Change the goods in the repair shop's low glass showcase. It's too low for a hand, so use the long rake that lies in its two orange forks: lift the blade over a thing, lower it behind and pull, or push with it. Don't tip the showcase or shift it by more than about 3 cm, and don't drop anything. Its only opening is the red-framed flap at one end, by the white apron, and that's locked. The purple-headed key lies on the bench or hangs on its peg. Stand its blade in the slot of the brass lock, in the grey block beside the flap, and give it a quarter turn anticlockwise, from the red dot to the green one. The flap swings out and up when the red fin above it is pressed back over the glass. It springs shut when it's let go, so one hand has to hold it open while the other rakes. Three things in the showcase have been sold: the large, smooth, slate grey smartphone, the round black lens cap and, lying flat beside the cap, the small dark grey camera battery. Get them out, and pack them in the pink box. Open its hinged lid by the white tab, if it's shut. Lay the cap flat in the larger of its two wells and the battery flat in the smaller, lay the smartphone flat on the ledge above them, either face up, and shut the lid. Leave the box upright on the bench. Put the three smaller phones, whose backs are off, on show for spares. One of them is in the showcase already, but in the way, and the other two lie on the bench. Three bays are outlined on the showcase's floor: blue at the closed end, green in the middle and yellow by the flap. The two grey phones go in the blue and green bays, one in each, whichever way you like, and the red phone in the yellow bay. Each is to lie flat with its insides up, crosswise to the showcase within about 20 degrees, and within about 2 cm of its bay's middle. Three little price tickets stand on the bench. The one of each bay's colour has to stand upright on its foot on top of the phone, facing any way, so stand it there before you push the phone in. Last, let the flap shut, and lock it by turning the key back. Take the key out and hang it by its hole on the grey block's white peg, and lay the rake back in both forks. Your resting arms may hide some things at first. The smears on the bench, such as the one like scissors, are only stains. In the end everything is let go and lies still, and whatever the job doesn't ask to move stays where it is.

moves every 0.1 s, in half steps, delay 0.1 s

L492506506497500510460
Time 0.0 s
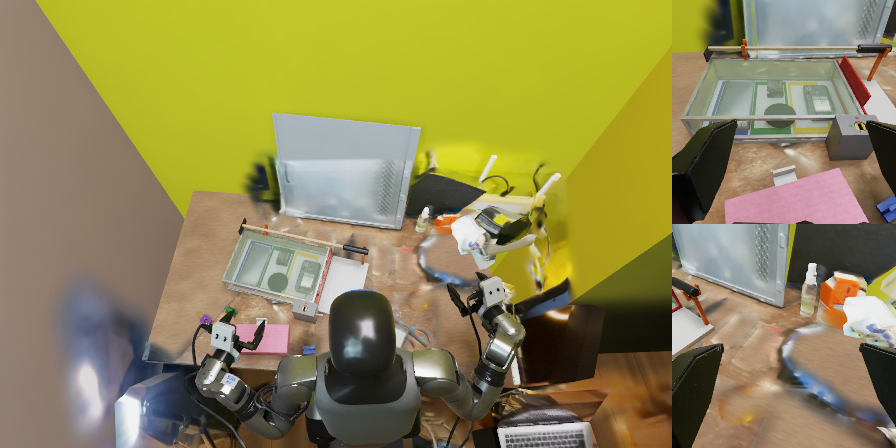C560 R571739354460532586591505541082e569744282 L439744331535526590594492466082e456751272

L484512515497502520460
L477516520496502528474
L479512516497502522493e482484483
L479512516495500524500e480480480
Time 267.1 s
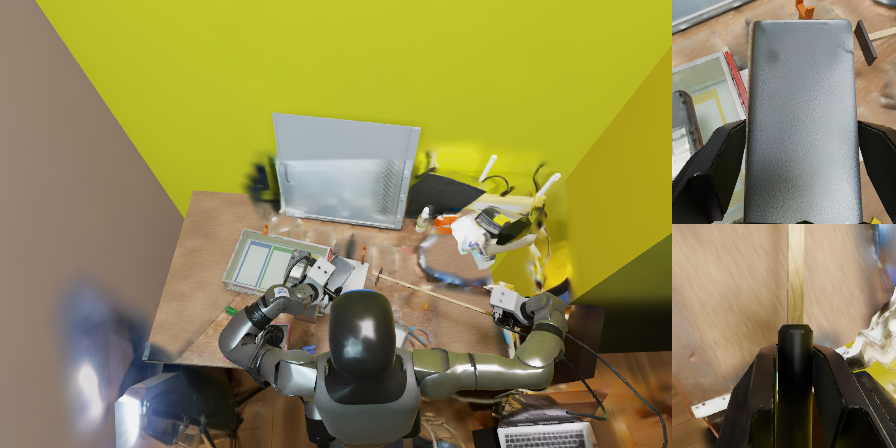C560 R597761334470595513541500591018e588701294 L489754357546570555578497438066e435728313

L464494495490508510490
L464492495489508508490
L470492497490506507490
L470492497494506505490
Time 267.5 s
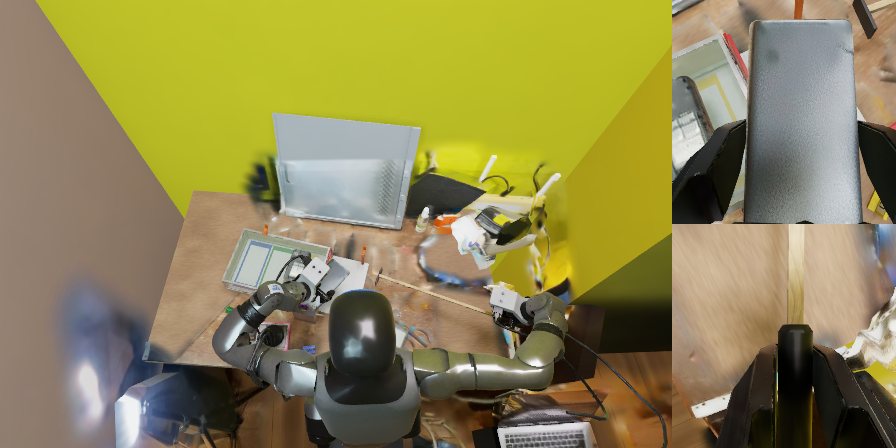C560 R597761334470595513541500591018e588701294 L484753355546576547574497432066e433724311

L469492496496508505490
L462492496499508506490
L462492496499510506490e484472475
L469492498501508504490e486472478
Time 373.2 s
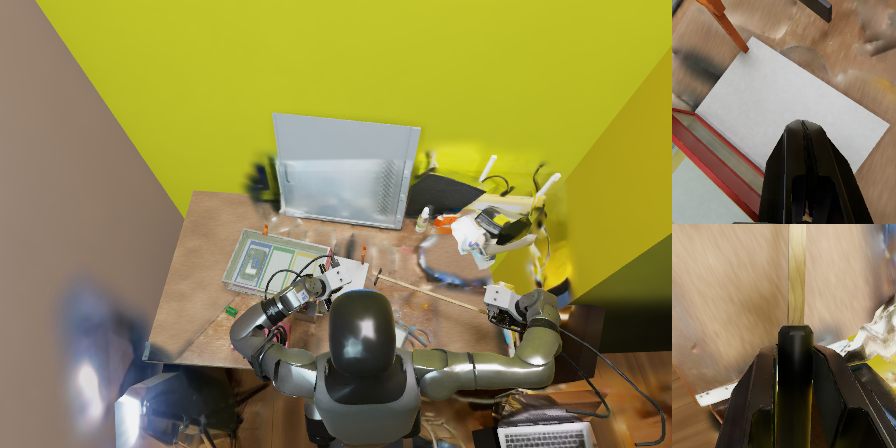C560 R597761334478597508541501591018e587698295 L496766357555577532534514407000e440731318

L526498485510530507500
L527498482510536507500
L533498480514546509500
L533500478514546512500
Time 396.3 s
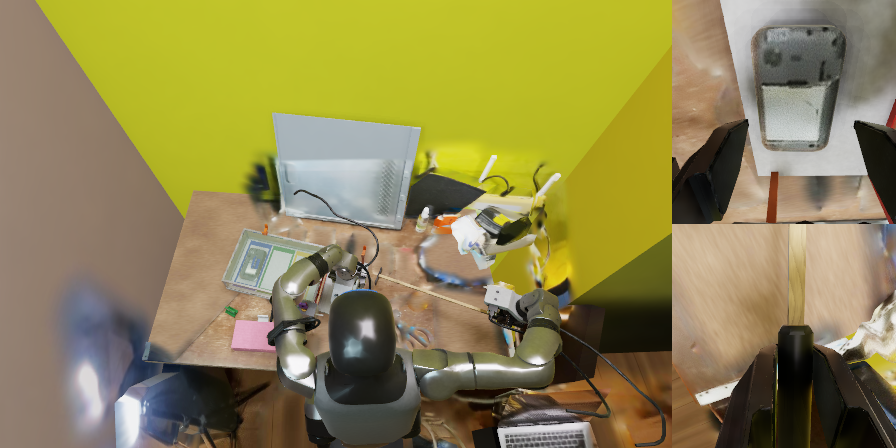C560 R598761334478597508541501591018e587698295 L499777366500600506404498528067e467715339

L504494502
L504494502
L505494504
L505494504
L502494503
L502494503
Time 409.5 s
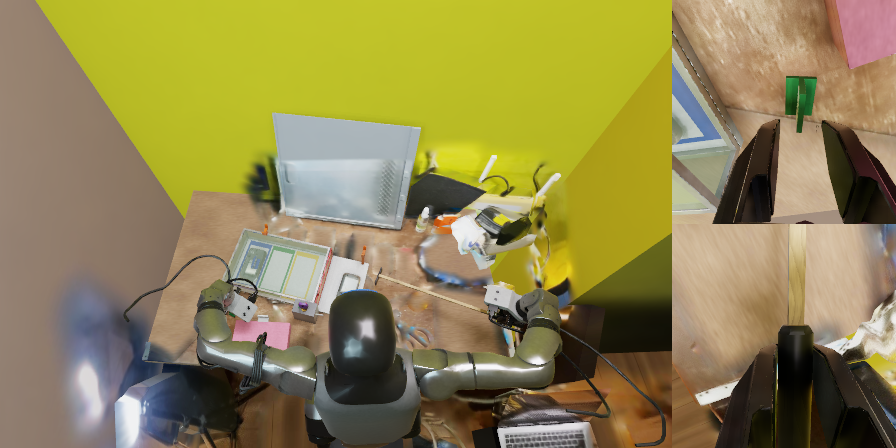C560 R598761334478597508541501591018e587698295 L412778347486599506457499410026e429709308

L497512500
L496510501498502501500
L494510499
L496508501
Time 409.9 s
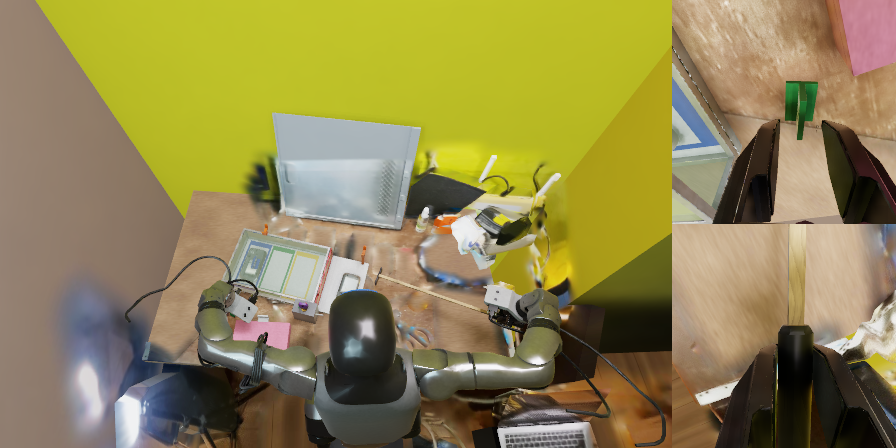C560 R598761334478597508541501591018e587698295 L412780347486599506456499410026e430710308

L496508498
L497508500
L497510500
L496510501
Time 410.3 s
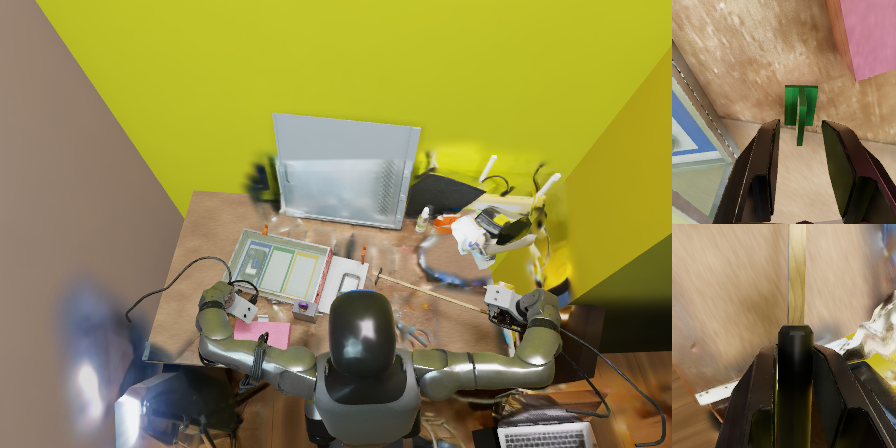C560 R598761334478597508541501591018e587698295 L412781347487599505456499410026e430711309

L496512501
L496508501
L496504498500502503474
L494500499500502503474
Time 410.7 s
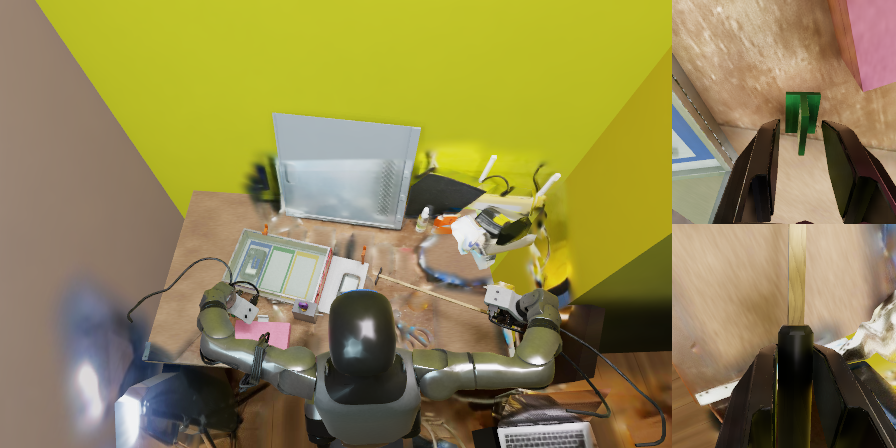C560 R598761334478597508541501591018e587698295 L413783347487599505456499410019e430712310

L496500498500502503488
L496500498
hold
L496500501
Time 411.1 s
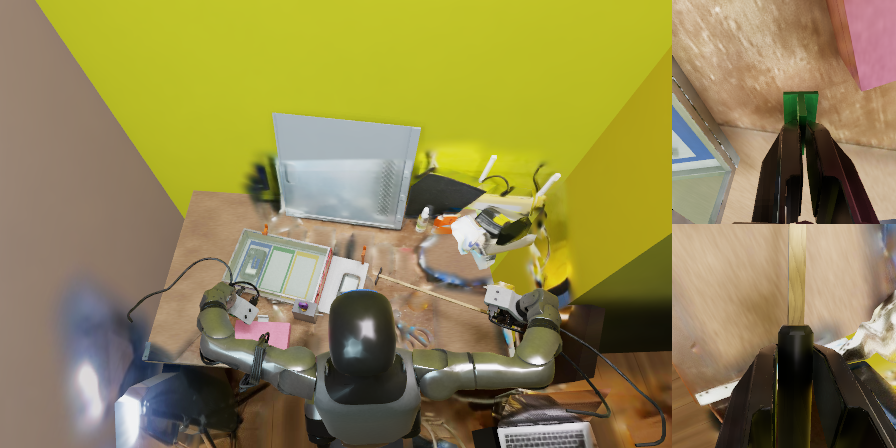C560 R598761334478597508541501591018e587698295 L412783347487599505455499411003e430712310

L496500501
L497500500
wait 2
L498480501
L501458502
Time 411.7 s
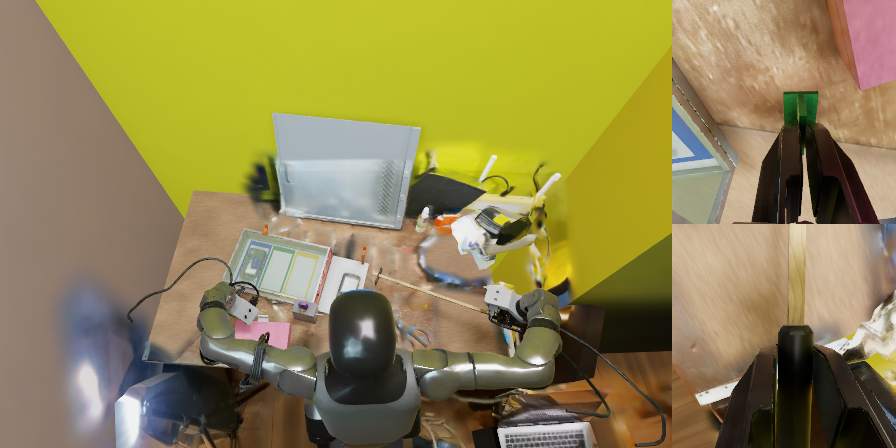C560 R598761334478597508541501591018e587698295 L412782347486599505455498411003e430711309

L533436508500494500498
L568428514502488499498
L593428520503484498498
L598428521500484497498
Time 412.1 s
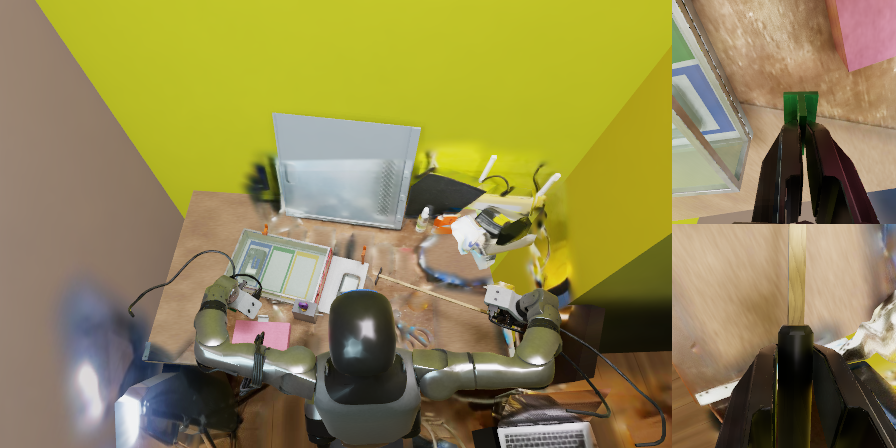C560 R598761334478597508541501591018e587698295 L417772348484599505459498409003e429706306

L601432521500482497498
L602434519500480497498
L582456516502484499498
L557474512502490499498
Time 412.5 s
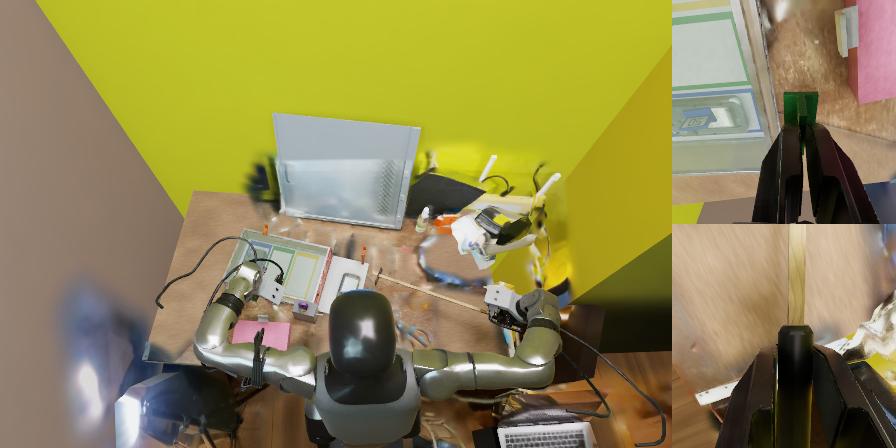C560 R598761334478597508541501591018e587698295 L434760351484599503469498405003e430704307

L537486510502492499498
L537486512503494498498
L538486511503494498498
L538486511504494499498
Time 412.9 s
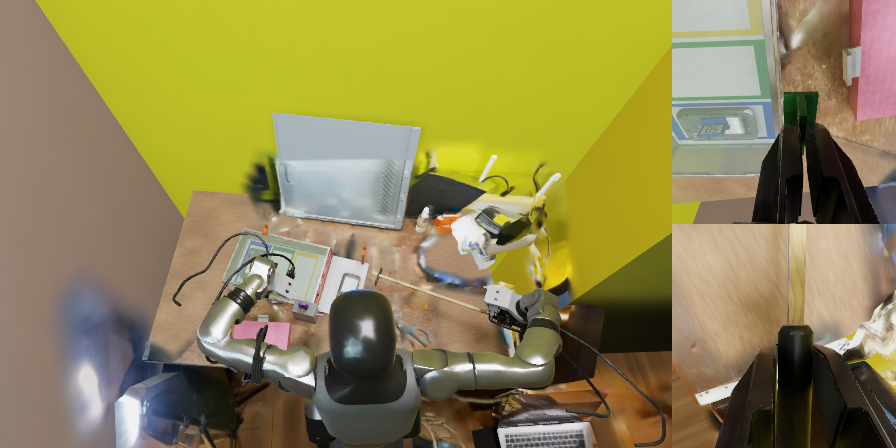C560 R598761334478597508541501591018e587698295 L440758352484599501473497404003e431704310

L537486512503494500498
L537488512503494500498
L537490512504494499498
L537492512504494499498
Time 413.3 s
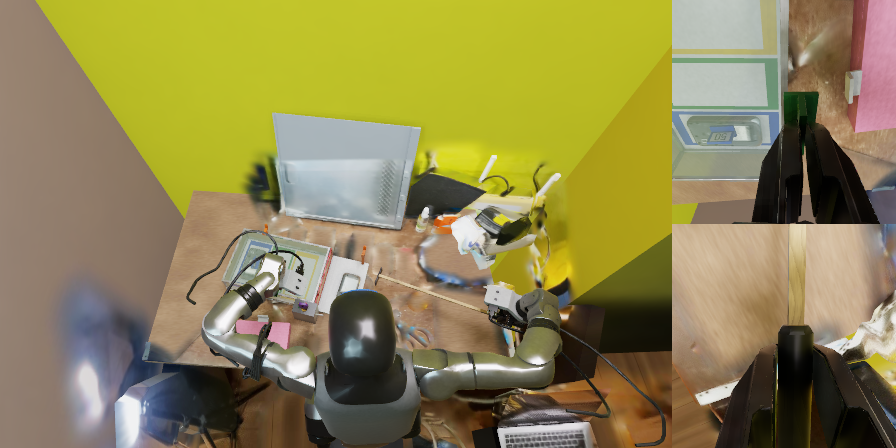C560 R598761334478597508541501591018e587698295 L447757352484599500478496403003e433705315

L536492515504494499498
L536492515504496499498
L535492514504494499498
L535492514504494499498
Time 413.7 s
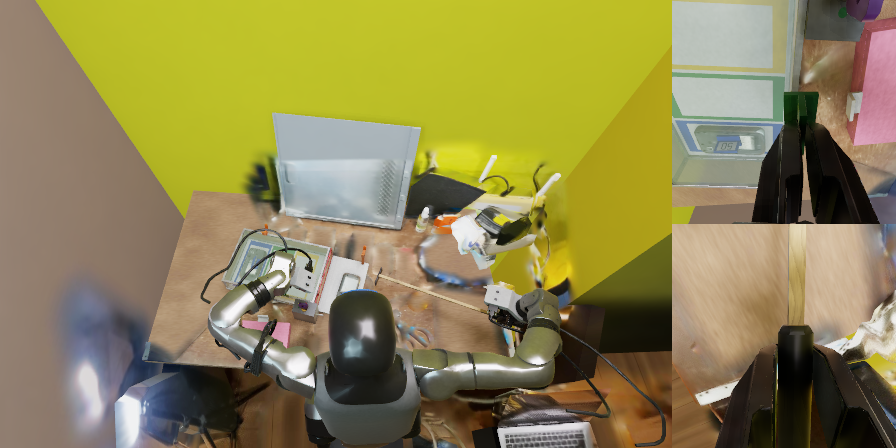C560 R598761334478597508541501591018e587698295 L453757353484599499482496402003e435705319

L536492515504494499498
L536492515506496501498e524486529
L534492515506494501498e526482528
L533498508500492500498
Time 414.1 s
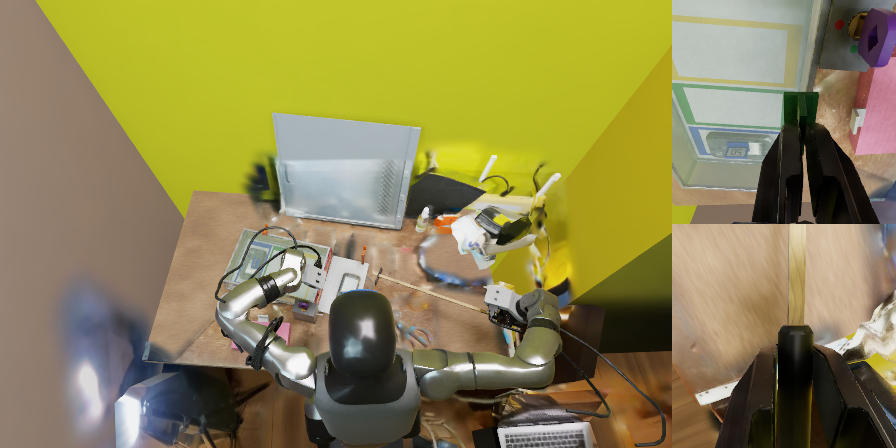C560 R598761334478597508541501591018e587698295 L459756355484599501484498401003e439705324

L534502505500492500498
L534496512503494500498
L534494512504494499498
L534494512503492500498
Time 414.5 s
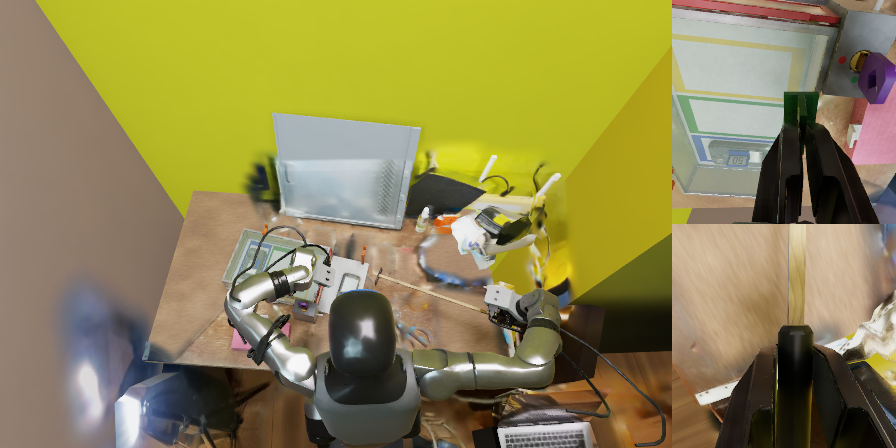C560 R598761334478597508541501591018e587698295 L465757356484599499488497401003e443704329

L535492514503492498498e532484523
L536492515504492499498e534480522
L533494510502492499498
L534498509500492500498
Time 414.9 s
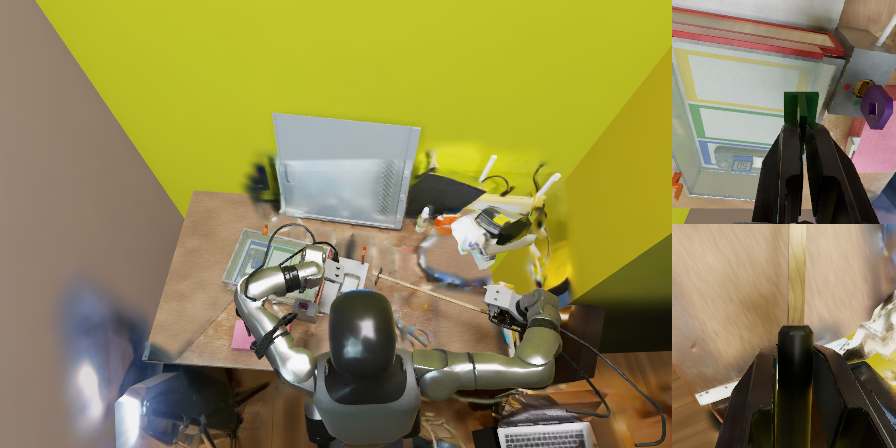C560 R598761334478597508541501591018e587698295 L471757357484599498492497400003e449703332

L534494512504492499498
L535492514504494499498
L538492514504494499497
L539492516503494498497
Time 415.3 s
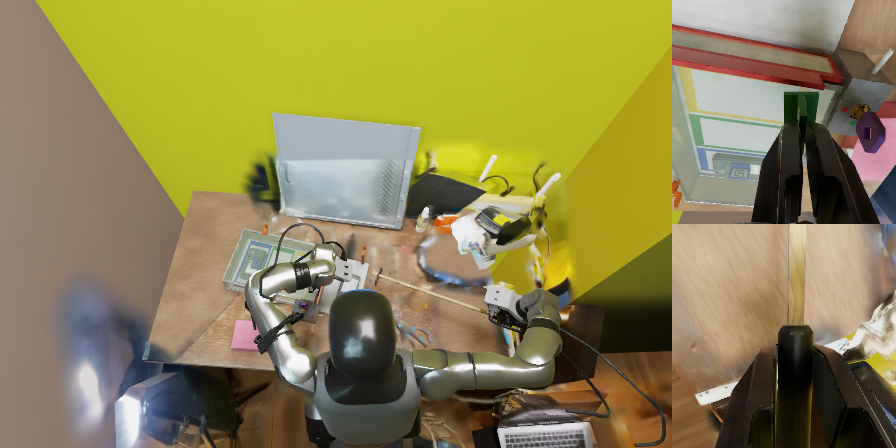C560 R598761334478597508541501591018e587698295 L477757358483599497496496400004e454703335

L538492514503492498497
L538490514506494498497
L540490513506494498497e538486511
L538490514504494499497e539486508
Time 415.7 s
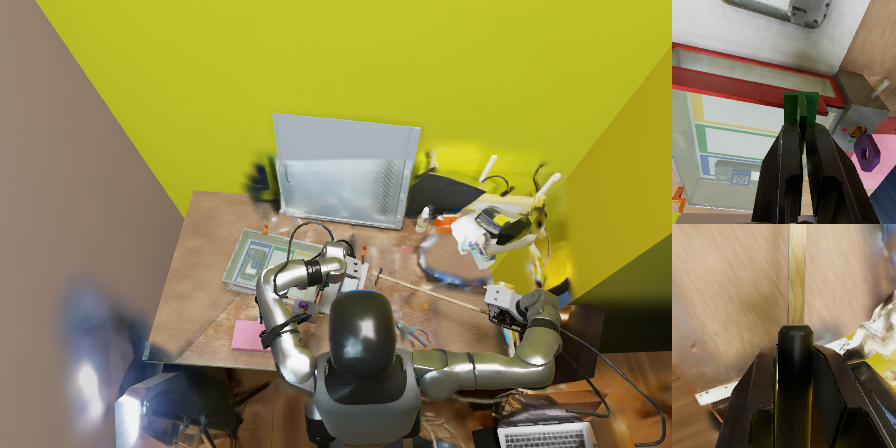C560 R598761334478597508541501591018e587698295 L483757359483599497500497400004e460704338

L536494511502492499497
L531502512502492499497
L531504514504494499497
L534508512504494499497
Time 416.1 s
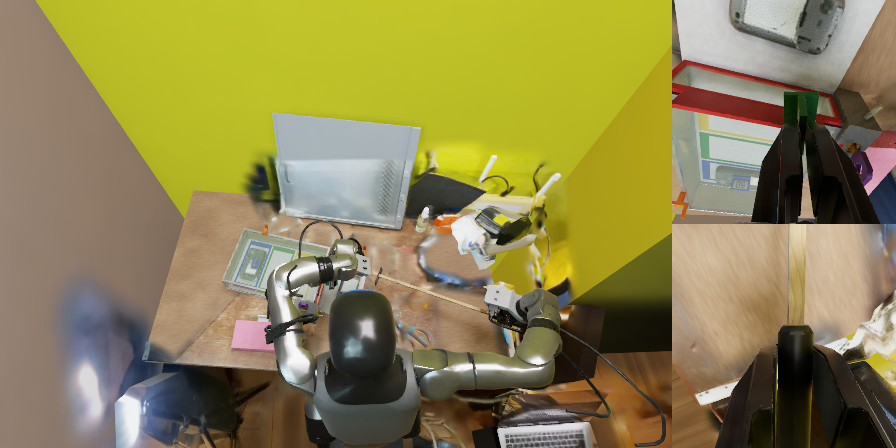C560 R598761334478597508541501591018e587698295 L488758360484599495504496400004e467704339

L532510513504494499497
L531510514504494499497
L529508516506494498497
L528506514506496498497
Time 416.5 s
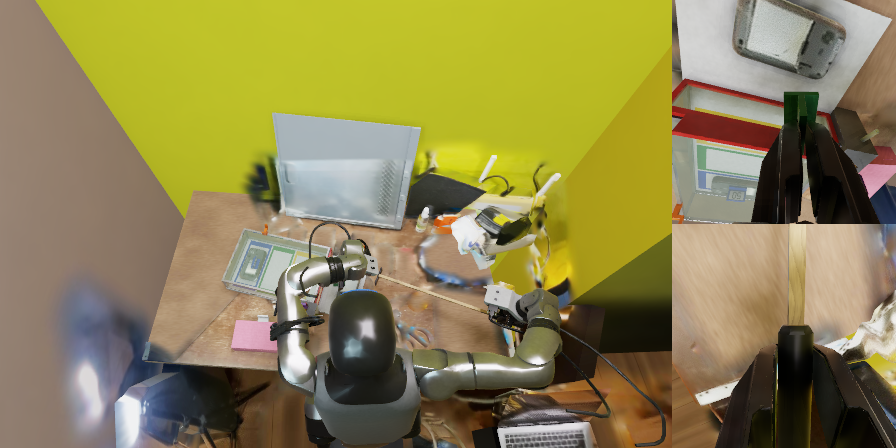C560 R598761334478597508541501591018e587698295 L494761360484598494507495400004e472706340

L520502513506498498497
L513504510
L510508510
L512512509
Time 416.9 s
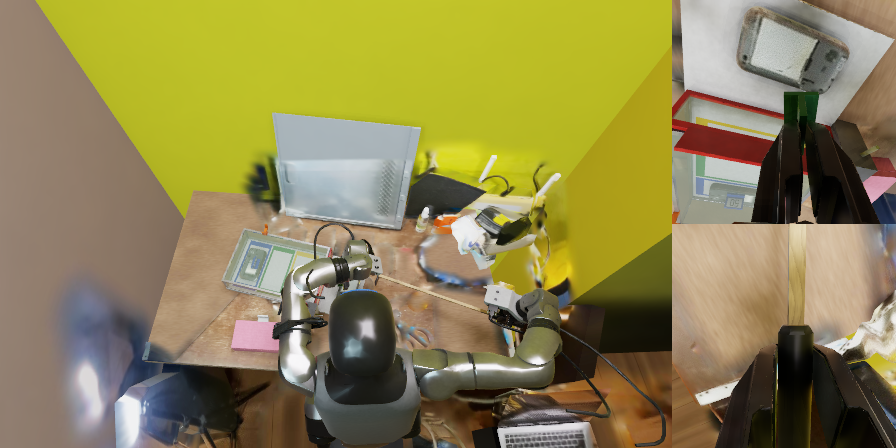C560 R598761334478597508541501591018e587698295 L496763361484599494510496401004e475709340

L510510510504500499497
L510508510
L510508510
L510506510
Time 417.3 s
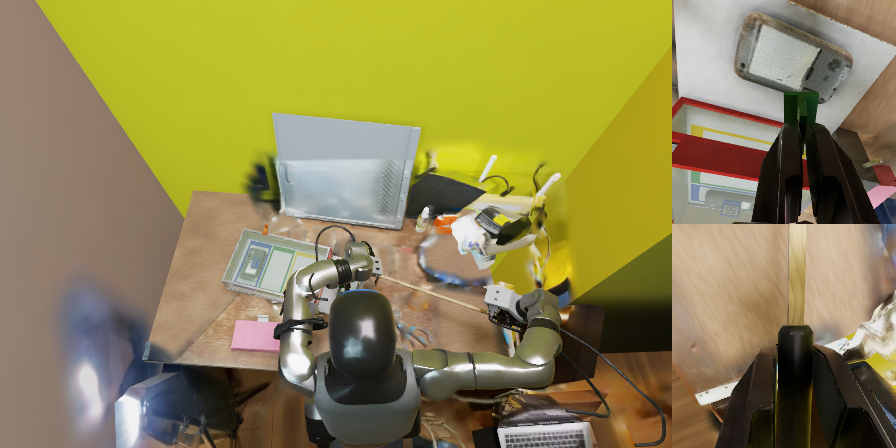C560 R598761334478597508541501591018e587698295 L497766361484599494511496401004e477711340

L510504510
L510504510
L509504508
L509504508
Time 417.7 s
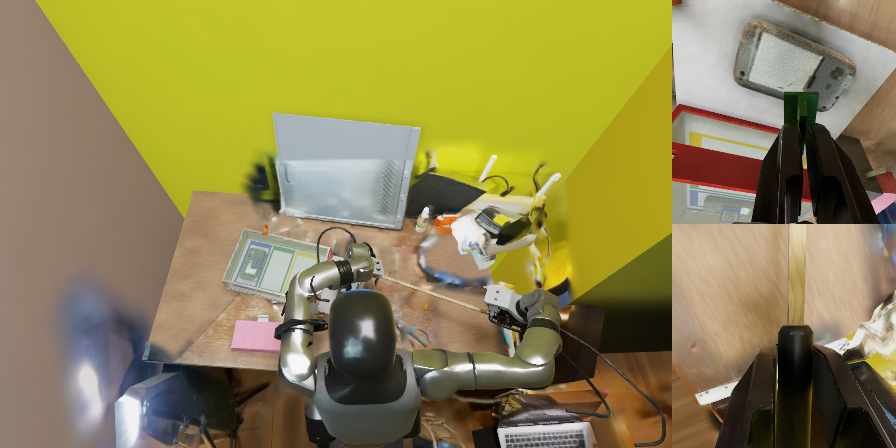C560 R598761334478597508541501591018e587698295 L497768361484599494511496401004e478713340

L509502508
L510502507
L509502508
L509504508
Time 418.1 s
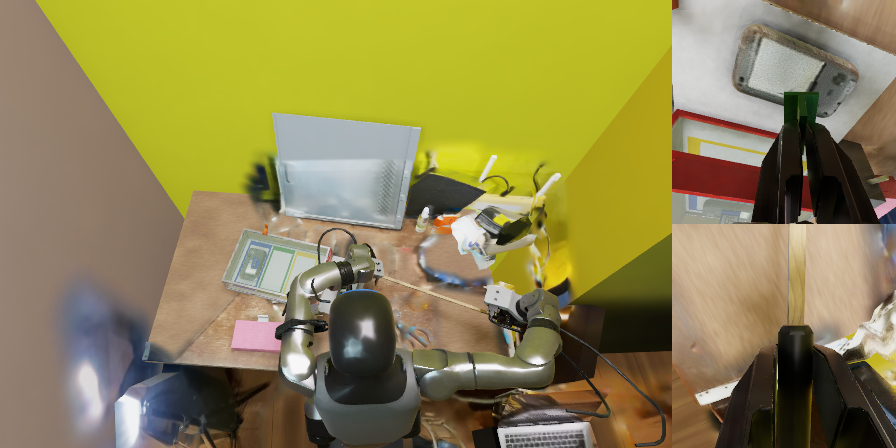C560 R598761334478597508541501591018e587698295 L498770361484599494511496401004e478714339

L509504508
L509504508504500499497
L509502508
L509500508e510492500
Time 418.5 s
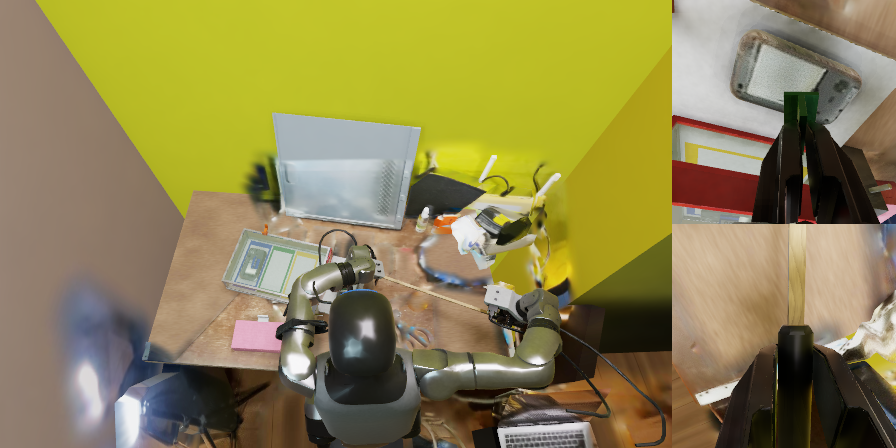C560 R598761334478597508541501591018e587698295 L498772362484599494512496401004e479715339

L508496507
L507496502
L505496504
L505494506
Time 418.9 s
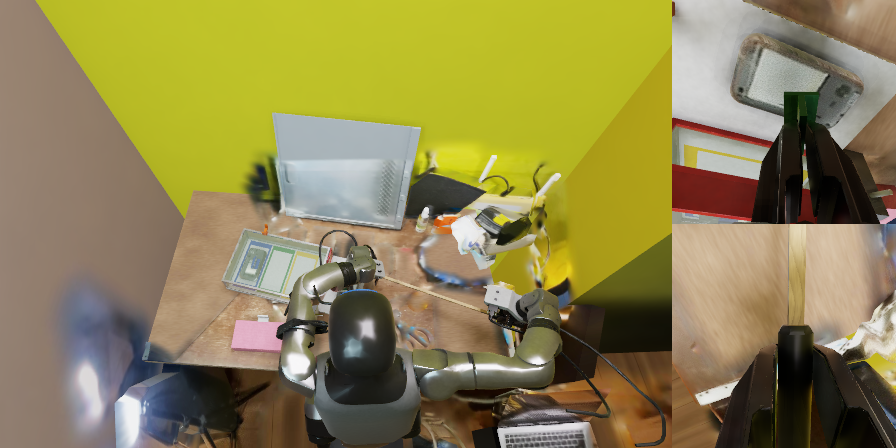C560 R598761334478597508541501591018e587698295 L499773362485599494513496401004e480715339

L505492506
L505492506
L505492506
L505492506
L505492506
L504496505
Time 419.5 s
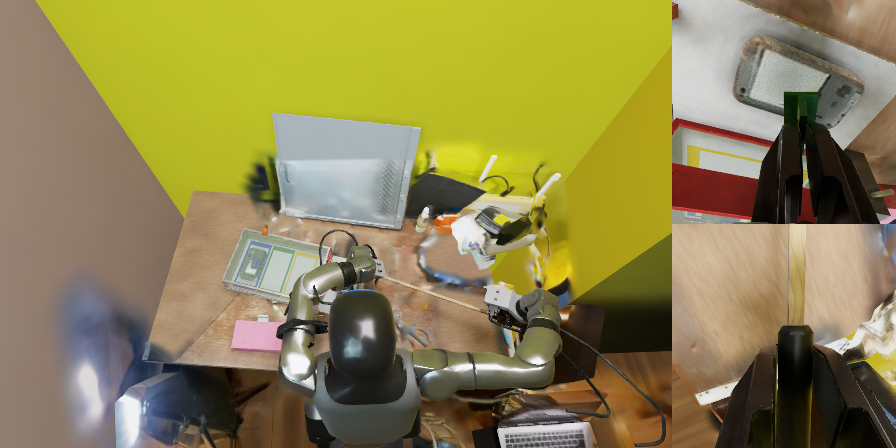C560 R598761334478597508541501591018e587698295 L499772362485599495512497401004e480714339

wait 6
L500502500
L497504500
L496508498
L496510495
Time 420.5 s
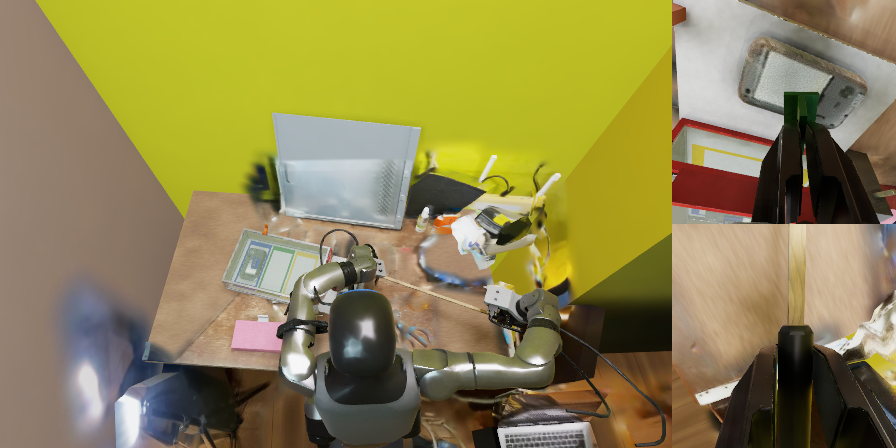C560 R598761334478597508541501591018e587698295 L499772363485599496511498401004e480714339

L496510495
L496510495
L496510495
L496508495
